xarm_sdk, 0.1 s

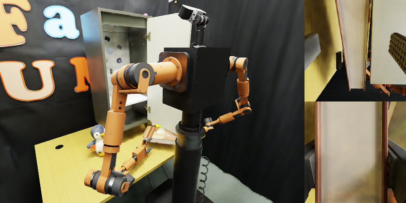R 261 -158 88, 49 87 -3, 2 2 100, 41. L 279 57 84, 31 -95 -1, 0 -1 100, 72. Camera -426 632 739, 72 -60 -34, -64 -77 0
right.set_servo_cartesian([261.3, -158.4, 88.5, 91.5, -0.2, 150.3])
right.set_gripper_position(476)
left.set_servo_cartesian([279.4, 56.9, 84.1, 90.3, -0.2, 18.3])
left.set_gripper_position(842)

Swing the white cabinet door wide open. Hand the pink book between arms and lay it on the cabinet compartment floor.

right.set_servo_cartesian([262.5, -158.2, 92.6, 91.0, -0.2, 150.5])
right.set_gripper_position(0)
left.set_servo_cartesian([279.6, 57.2, 83.9, 90.4, -0.2, 18.4])
